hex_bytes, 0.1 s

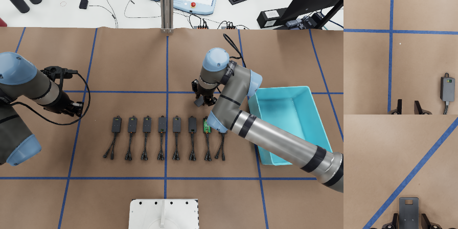R 148 781 359, 0 100 0, 65 0 -76, 44. L -367 664 245, 0 100 0, 100 0 0, 26. Camera 796, 1 94 34, 100 -1 0

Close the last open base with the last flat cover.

800800800800800800F51800800800800800800B41
